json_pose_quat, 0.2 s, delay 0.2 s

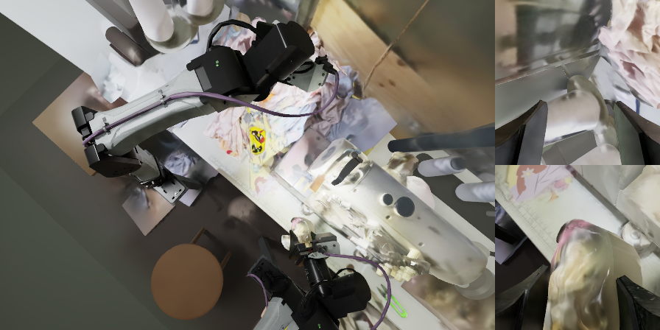R 173 -186 118, 54 69 -48, 74 -66 -12, 44. L 444 187 337, 83 21 -52, -46 -29 -84, 51. Camera 150 7 806, 11 8 -99, 65 -76 1
{"right": {"position": [0.173, -0.186, 0.118], "rotation": [0.252, -0.797, -0.323, -0.444], "gripper": 0.044}, "left": {"position": [0.444, 0.187, 0.337], "rotation": [0.360, -0.730, 0.477, -0.332], "gripper": 0.051}}

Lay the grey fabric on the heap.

{"right": {"position": [0.192, -0.168, 0.121], "rotation": [0.196, -0.813, -0.279, -0.472], "gripper": 0.000}, "left": {"position": [0.381, 0.205, 0.327], "rotation": [0.277, -0.774, 0.456, -0.340], "gripper": 0.052}}
